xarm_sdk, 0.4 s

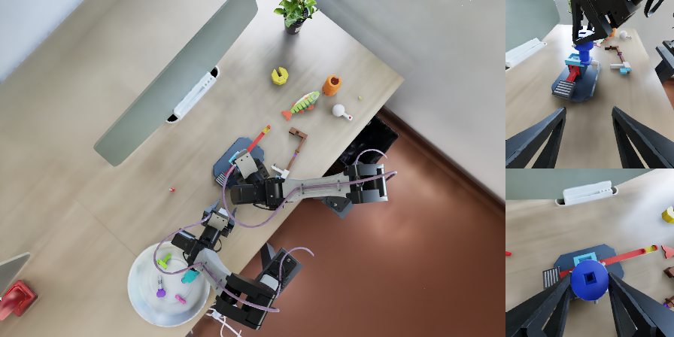R 343 -16 133, 68 -18 -71, -27 -96 -1, 48. L 294 134 94, 23 -87 -43, -97 -25 0, 60. Camera 240 50 1176, 7 -7 -100, -75 -66 0
right.set_servo_cartesian([342.6, -15.5, 133.1, -179.6, -45.0, -15.7])
right.set_gripper_position(451)
left.set_servo_cartesian([294.4, 134.3, 94.5, -179.6, -64.7, -75.7])
left.set_gripper_position(569)

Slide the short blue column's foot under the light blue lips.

right.set_servo_cartesian([354.9, -15.2, 132.9, -180.0, -44.8, -15.0])
right.set_gripper_position(37)
left.set_gripper_position(574)
